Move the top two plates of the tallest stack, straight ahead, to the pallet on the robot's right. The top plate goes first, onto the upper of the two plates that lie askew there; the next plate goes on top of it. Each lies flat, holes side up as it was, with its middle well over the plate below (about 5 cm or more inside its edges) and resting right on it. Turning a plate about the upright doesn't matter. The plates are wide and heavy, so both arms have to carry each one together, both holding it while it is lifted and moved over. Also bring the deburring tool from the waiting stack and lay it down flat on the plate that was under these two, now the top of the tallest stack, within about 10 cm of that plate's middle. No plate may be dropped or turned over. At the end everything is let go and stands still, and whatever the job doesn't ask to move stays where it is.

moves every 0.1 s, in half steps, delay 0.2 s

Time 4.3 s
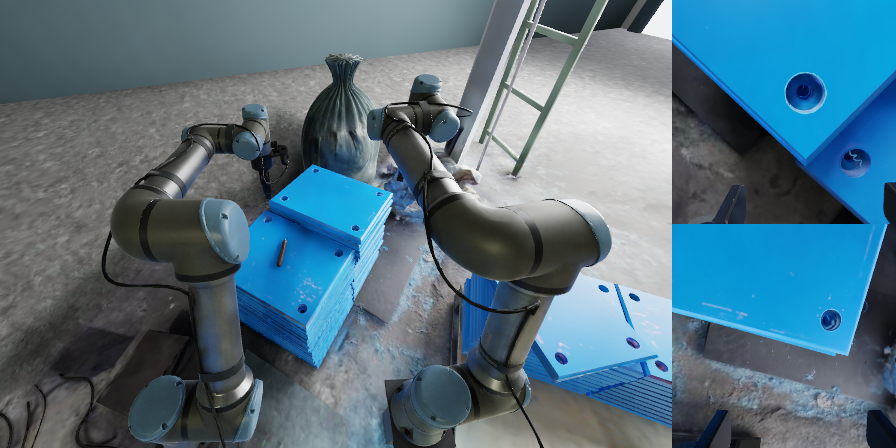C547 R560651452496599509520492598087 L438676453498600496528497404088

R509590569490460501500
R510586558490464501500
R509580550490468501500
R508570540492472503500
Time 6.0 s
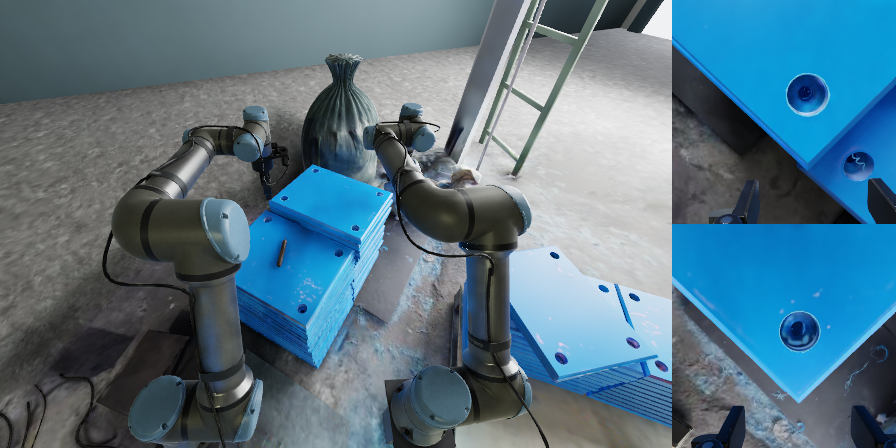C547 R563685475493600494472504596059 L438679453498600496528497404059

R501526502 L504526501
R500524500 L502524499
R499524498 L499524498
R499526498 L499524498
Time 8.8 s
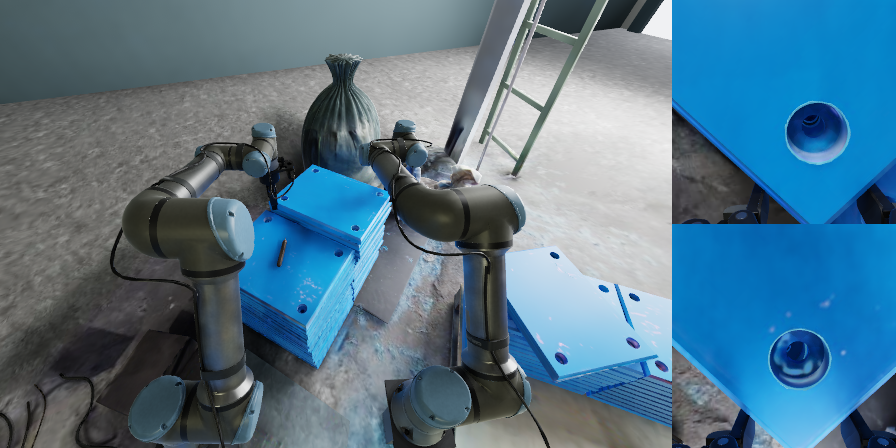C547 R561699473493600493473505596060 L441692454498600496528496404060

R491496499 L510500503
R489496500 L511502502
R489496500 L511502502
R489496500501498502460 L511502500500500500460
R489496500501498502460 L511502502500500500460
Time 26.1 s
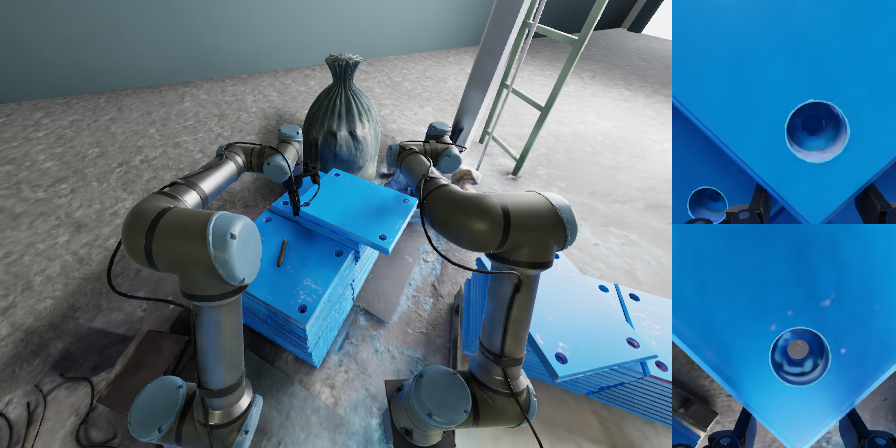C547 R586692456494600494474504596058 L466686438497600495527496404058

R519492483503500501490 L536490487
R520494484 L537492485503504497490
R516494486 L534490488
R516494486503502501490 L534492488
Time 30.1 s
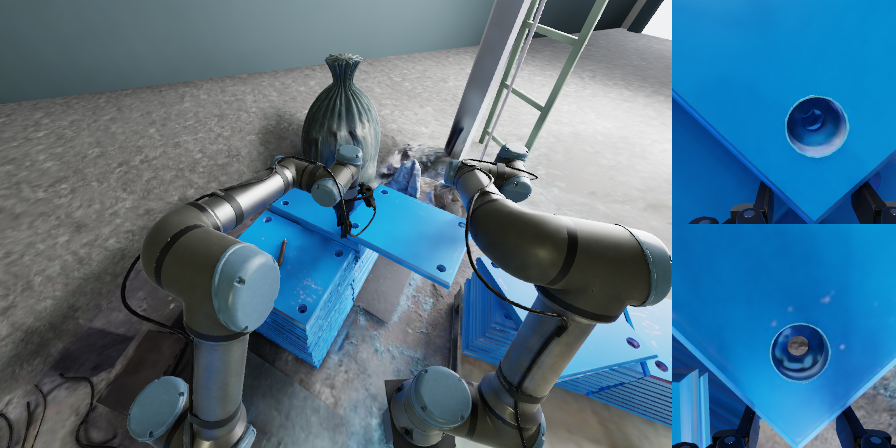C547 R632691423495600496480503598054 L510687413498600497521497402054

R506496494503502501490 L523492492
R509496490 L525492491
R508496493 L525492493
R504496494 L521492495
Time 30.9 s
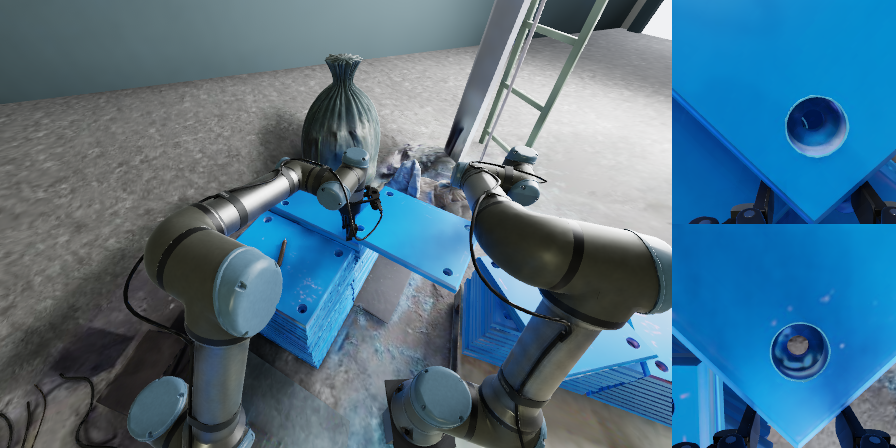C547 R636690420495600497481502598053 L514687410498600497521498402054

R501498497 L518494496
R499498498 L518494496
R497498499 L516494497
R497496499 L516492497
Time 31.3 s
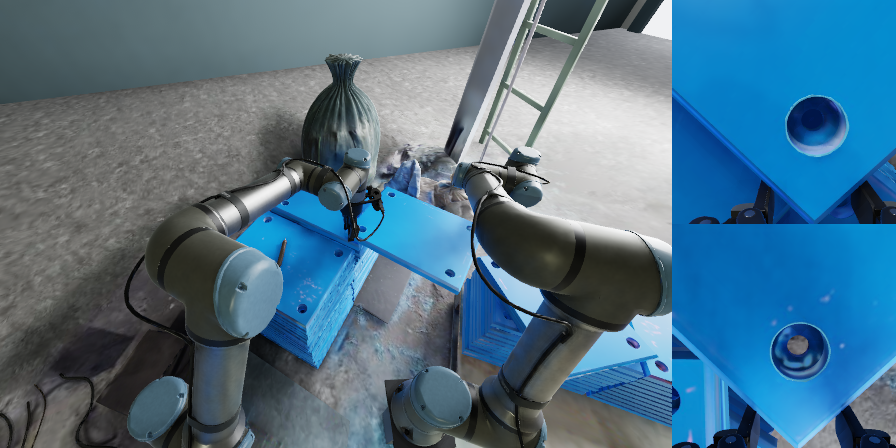C547 R638690418495600497481502598053 L515687409499600497520497402053

R497496499 L516492498
R499496498 L516492498
R497496499 L516492498
R497496499 L516492497
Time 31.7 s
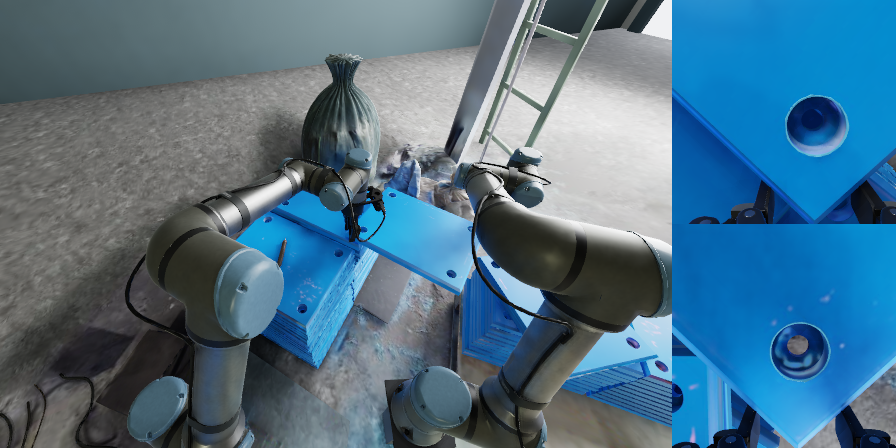C547 R639690418495600497481502598053 L516687409499600497520497402053

R497496499 L514492497
R497498499 L516494497
R497498499 L514494497
R497498499 L515494499
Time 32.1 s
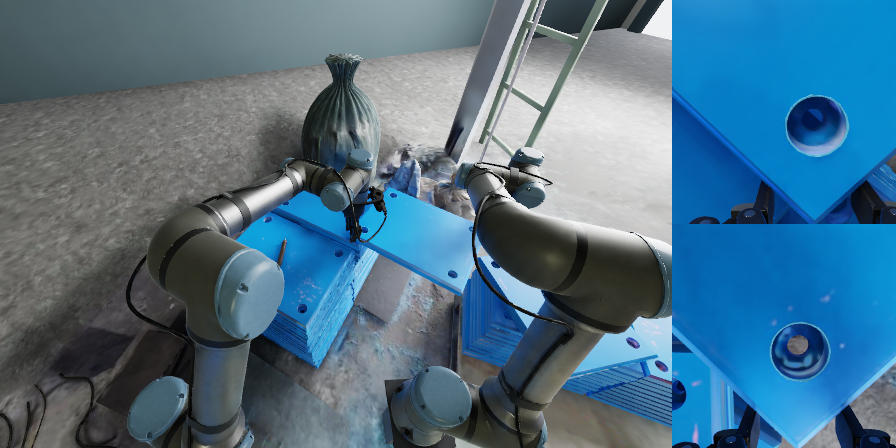C547 R640690417495600497481502598053 L517687408499600497520497402053

R497496499 L515492499
R499496498 L516492498
R497496499 L516492497
R496498499 L512494498
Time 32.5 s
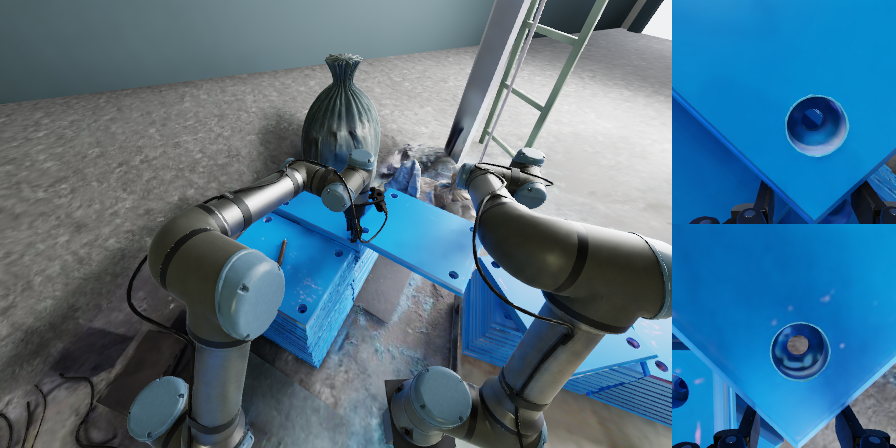C547 R640690417495600497481502598053 L518687408499600497520497402053

R494498500 L511494500
R494496500 L511494500
R494496502 L511492500
R492496503 L511492500
R492496503 L511492500
R492496503 L511492500
R492496503 L511492500
R494496502 L513492500503502497490
R496496501 L515492499
R499496498 L518492496
R501496496 L520490495
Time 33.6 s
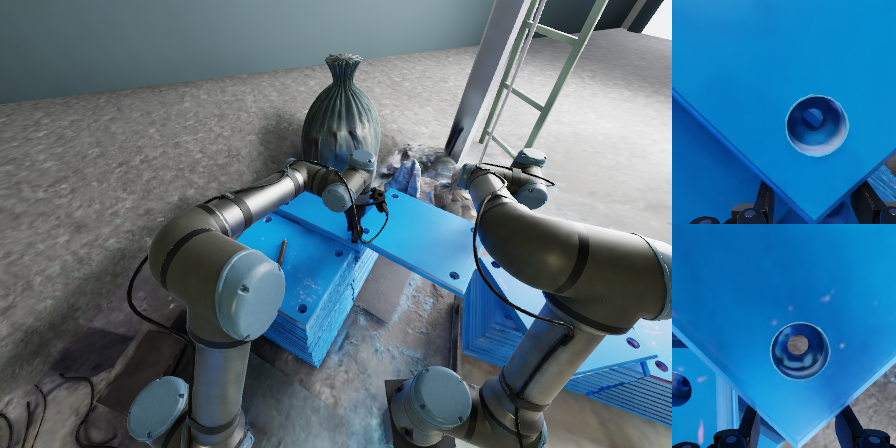C547 R641690416495600497481502598053 L518687408499600497520497402053

R506496494500502500490 L523492494
R507498491 L525492493
R513498489 L530492489
R514498486 L532492489
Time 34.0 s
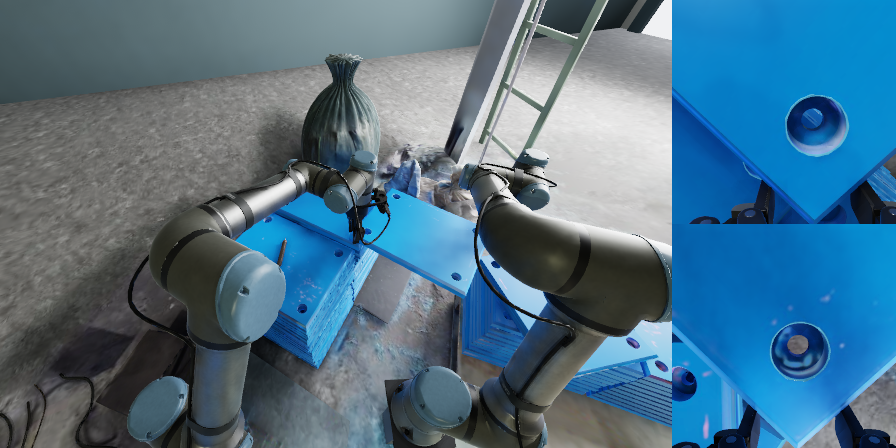C547 R643690415496600497481502598052 L520687407499600497520498402053

R518498485 L535494485503502497490
R519498483 L535494485
R512498487 L530494489
R512498487 L530494489
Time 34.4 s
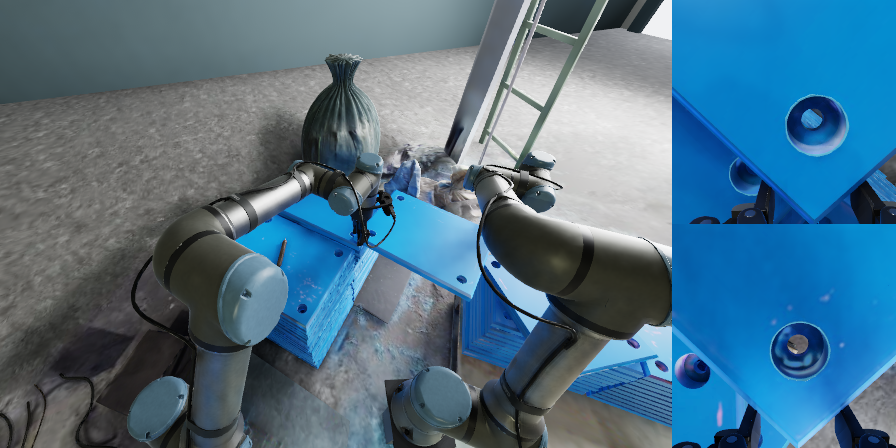C547 R646690412496600497482502598052 L524687405499600498519498402053

R514498486503502501490 L532494489501502497490
R521498482 L537494485
R519498483 L537496485
R520498484 L537496485502502495490
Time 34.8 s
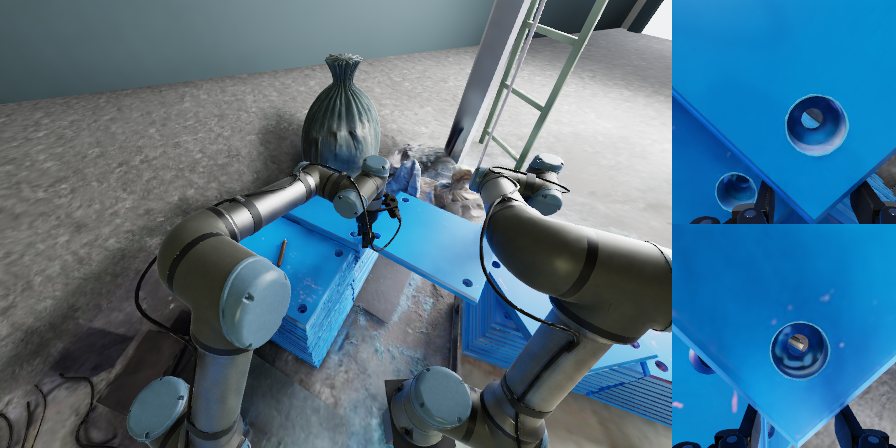C547 R651691409496600497483502598052 L528688402499600498518498402053

R520500484 L537496485
R520500484 L536494487
R520500484 L535494485
R520502484 L535494485
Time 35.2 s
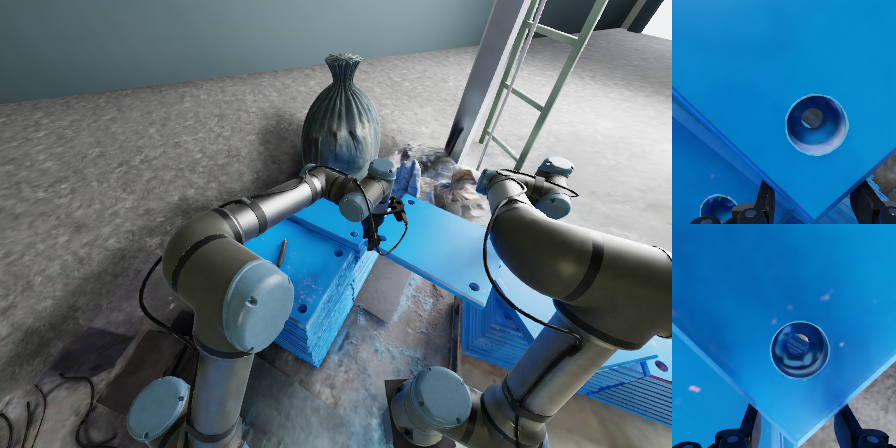C547 R656691406496600498483502599052 L533688399499600498518498402052

R520504484 L537496485501502497490
R522504484501502502490 L537496485
R522502484 L537496485
R520502484 L536496483
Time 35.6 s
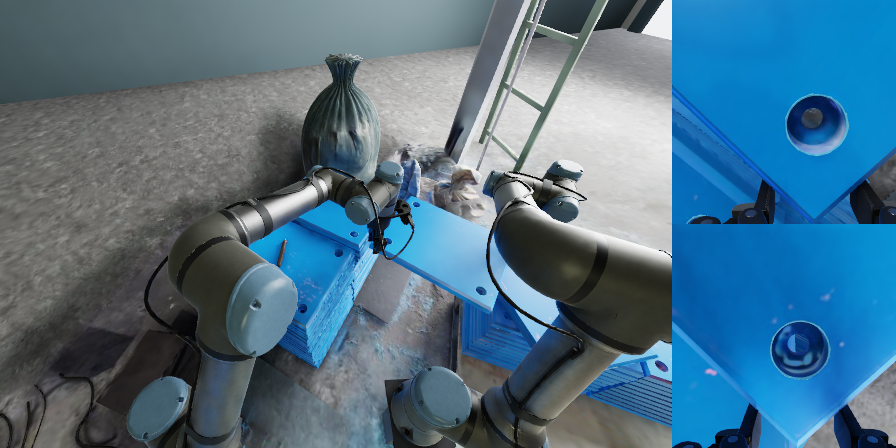C547 R660691403496600498483502599051 L537689397499600498517498402052

R518504485 L535496485501502496490
R518504485 L535496485
R520504484 L535496485502504495490
R522504484501502502490 L537496485
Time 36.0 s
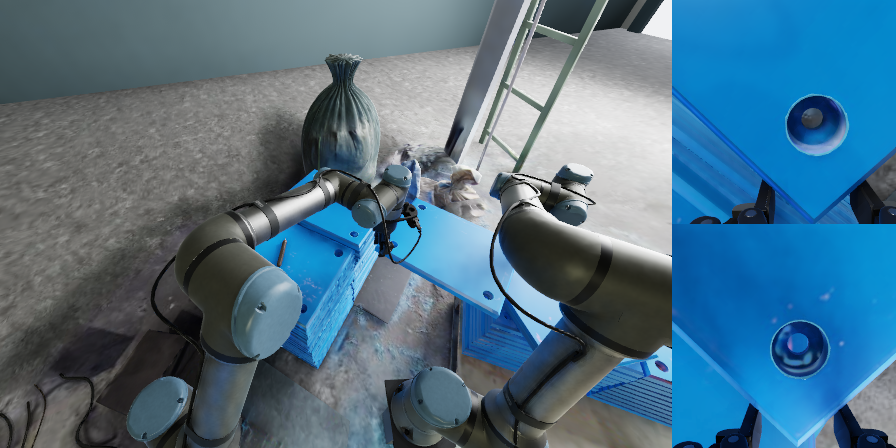C547 R665691399496600498484501599051 L542690394500600498517498401052

R522504484 L537496485
R522504484 L537496485
R520504484 L537494485
R520504484 L535494485
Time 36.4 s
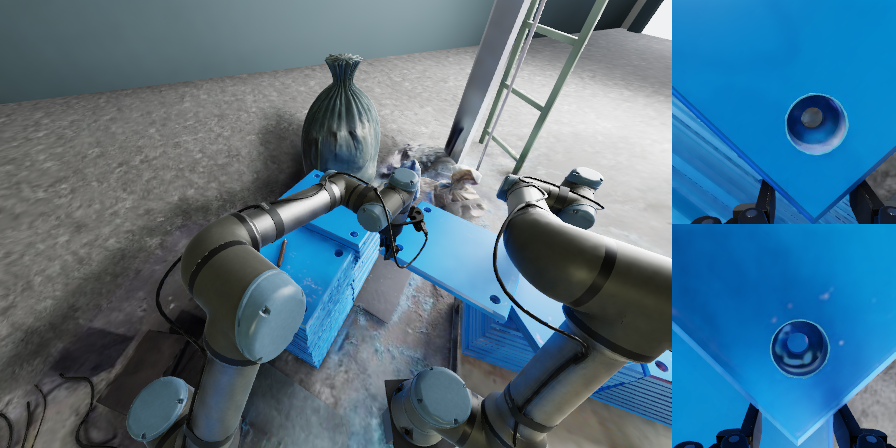C547 R669692396496600498485501599050 L546690392500600498516499401052

R518504485 L535496485
R520504484 L535496485
R522504484501502502490 L537496485501502497490
R522504484 L537494485
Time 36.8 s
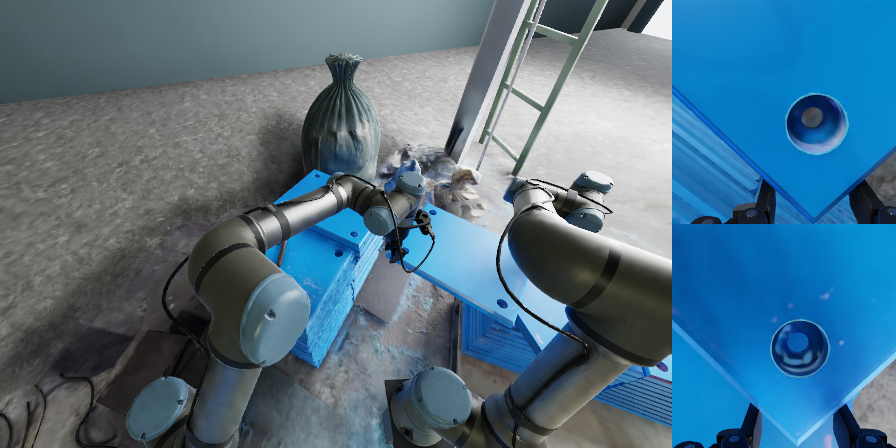C547 R675693392496600498485501599050 L551691389500600499516499401051

R522504484 L537496485
R520504484 L536496483502502495490
R518504485 L535496484
R520504484 L535494485
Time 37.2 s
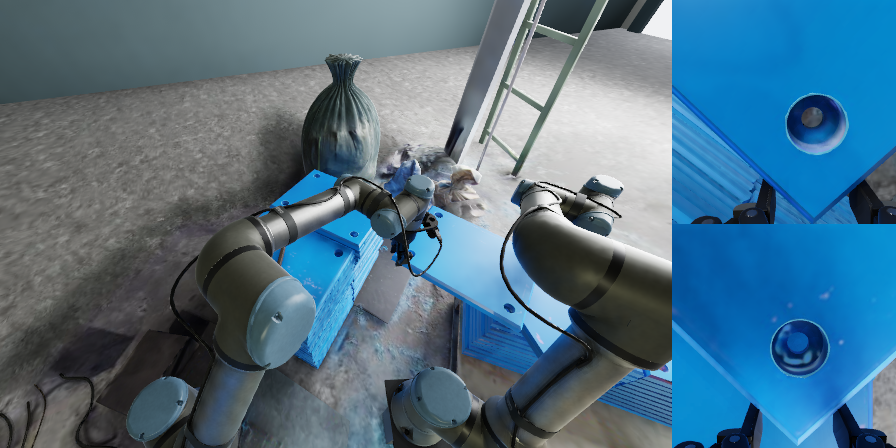C547 R679693389496600498486501599050 L555692387500600498515499401051

R520504484500500500490 L537496485
R522504484 L539494484
R521504482 L537494485501502497490
R521506482501502502490 L537494485
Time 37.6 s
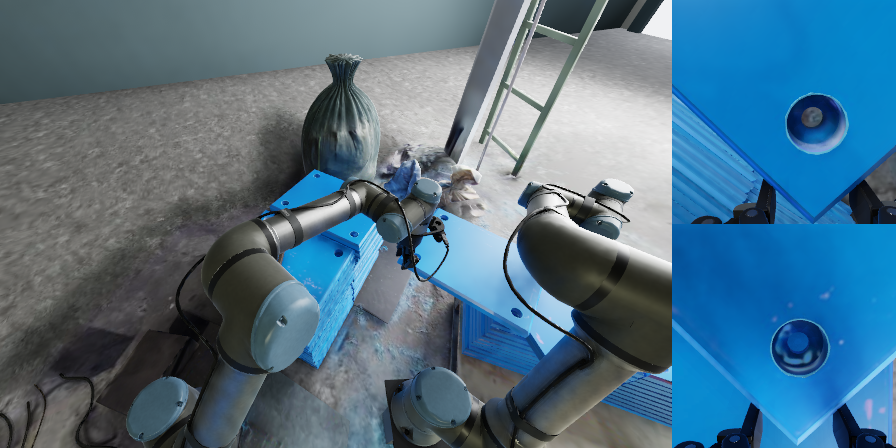C547 R684693386497600498486501599050 L560693384500600499514499401051

R521506482 L537496485
R520504484 L535496484502502495490
R520504484 L536494483
R520504484 L537494485
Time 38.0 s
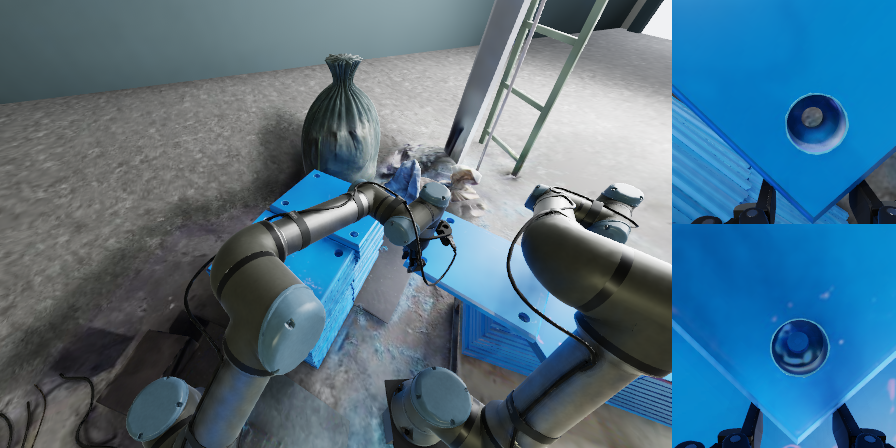C547 R688694382497600499487501599049 L565694381500600499514499401051

R522504484 L537494485
R520504484 L537494485
R520504484501502502490 L537492485501502496490
R521504482 L537494485
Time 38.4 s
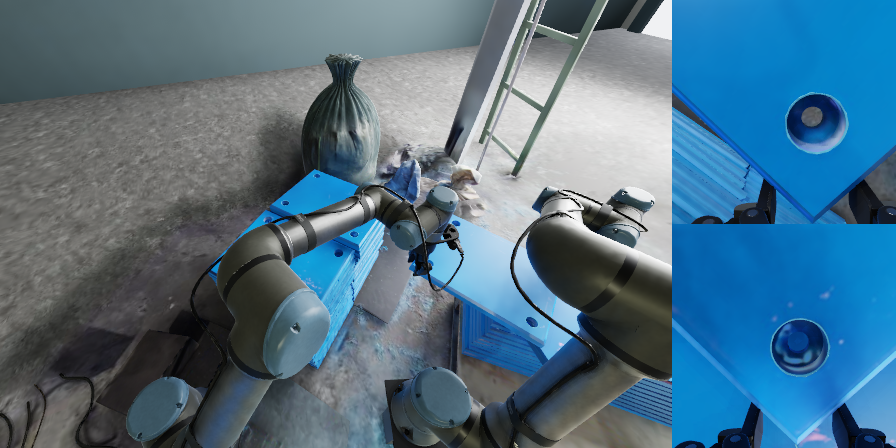C547 R693695379497600499487501599049 L569694379500600499513499401051

R520504484 L535492484
R520504484 L536492481501502497490
R520504484 L536492483
R521502482 L536492483
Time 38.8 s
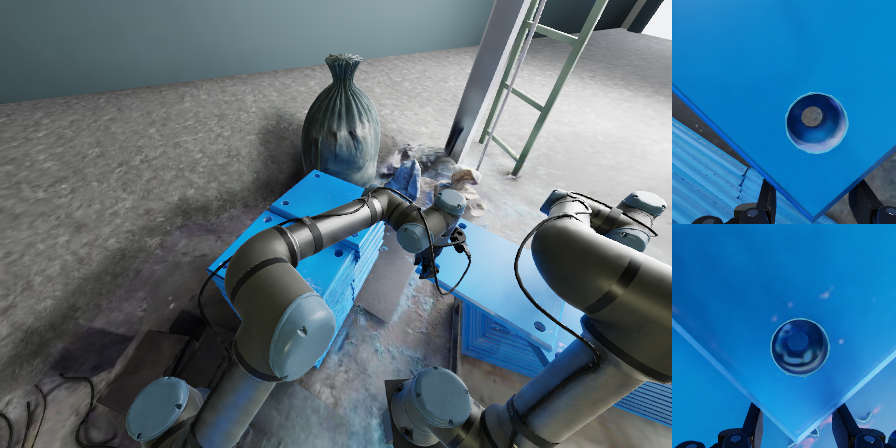C547 R698695375497600499489501599049 L574695376501600499513499401051

R522502484 L536494483502502495490
R521502482501502502490 L536492483502502495490
R522504484 L537492485502502495490
R520502484 L535490485
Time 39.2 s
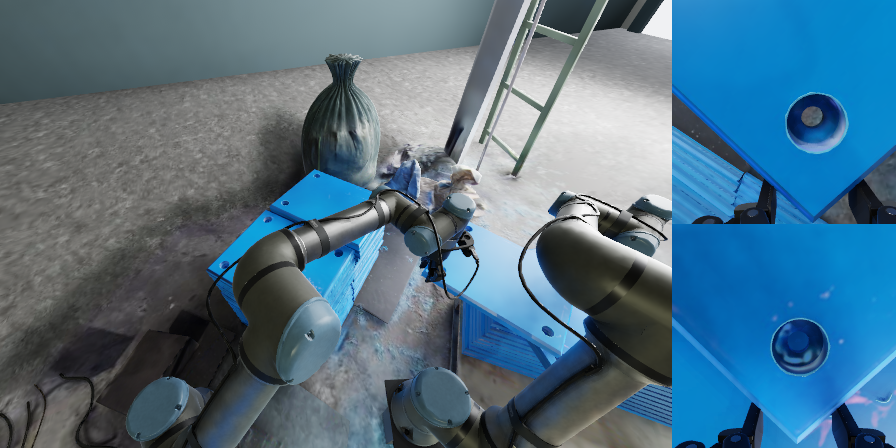C547 R702695372497600499489501599049 L578695373500600499512499401050

R518504485 L535492484
R520502484 L536490483
R522502484 L538492482
R522502484 L538490482
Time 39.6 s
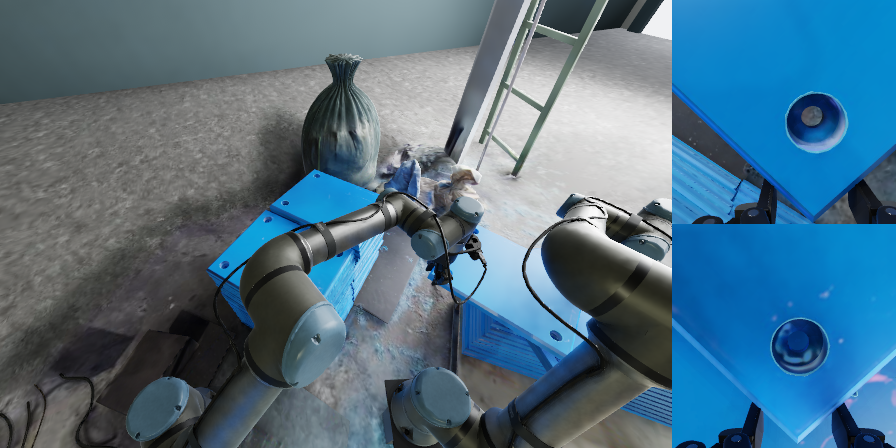C547 R707695369498600499490500599048 L583695371501600500511500401050

R521504482 L536490483501502496490
R521504482 L536490483
R520502484 L535490484
R520502484 L536490481
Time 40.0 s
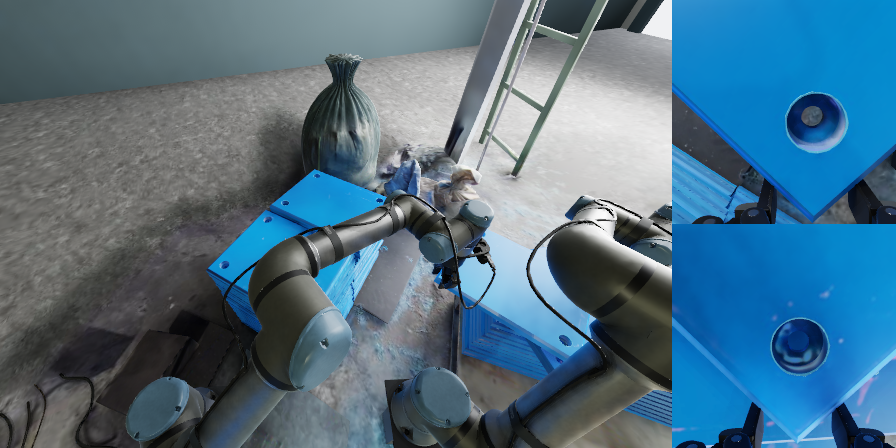C547 R712695365498600499490500599048 L588696368501600500511500401050

R520502484 L536490481
R522502484 L538490480
R522502484 L538490480
R520504484 L536490481
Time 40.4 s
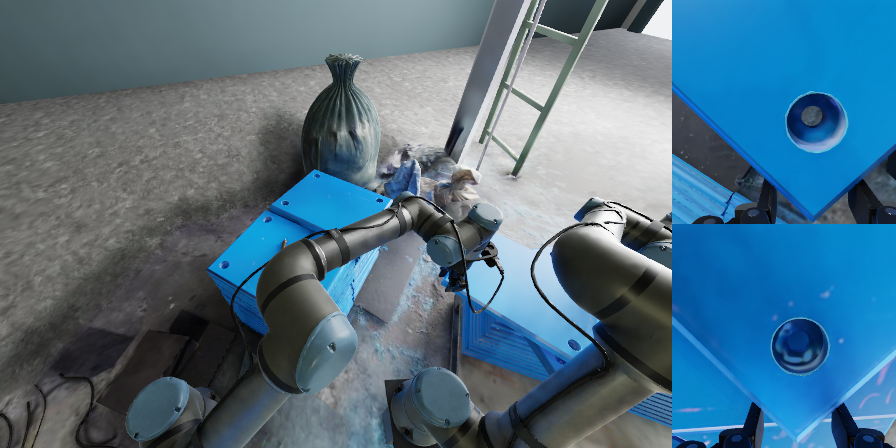C547 R717695362498600499490500599048 L593696365501600500511500401050

R520504484 L534490482
R516504486 L532490482
R510502492 L525490487
R508504493 L522492490
